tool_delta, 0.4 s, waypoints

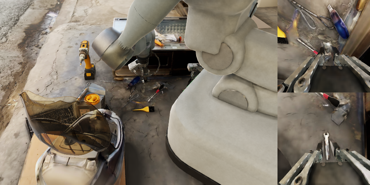R 282 775 956, -41 91 -6, -15 -1 99, 24. L 34 733 970, 8 98 16, -23 -14 96, 18. Camera 795, 0 65 76, 100 0 0

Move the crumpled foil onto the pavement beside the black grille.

R558504464502499490509 L584512486503500503482
